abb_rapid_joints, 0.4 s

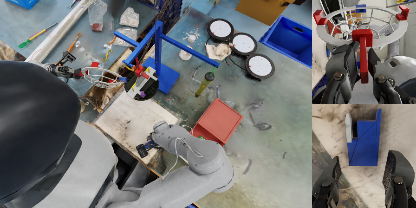R joints 27 -65 -65 -114 -75 -32 -1, 233 -166 26, -23 11 -97, 42 91 0, 60. L joints 125 -28 -106 -87 -76 -38 -78, 288 362 250, 47 -88 10, -12 5 99, 10. Camera 190 -218 992, 25 18 -95, 58 -81 0
T_ROB_R: MoveAbsJ [26.9,-64.6,-64.8,-114.2,-75.3,-31.7,-1.1], vmax, fine, tool0;
T_ROB_R: g_MoveTo 60.3;
T_ROB_L: MoveAbsJ [125.4,-28.1,-106.0,-87.3,-76.5,-38.0,-78.0], vmax, fine, tool0;
T_ROB_L: g_MoveTo 9.7;

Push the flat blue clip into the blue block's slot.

T_ROB_R: MoveAbsJ [26.1,-64.4,-64.4,-113.9,-75.5,-31.9,-0.8], vmax, fine, tool0;
T_ROB_R: g_MoveTo 0.0;
T_ROB_L: g_MoveTo 0.0;
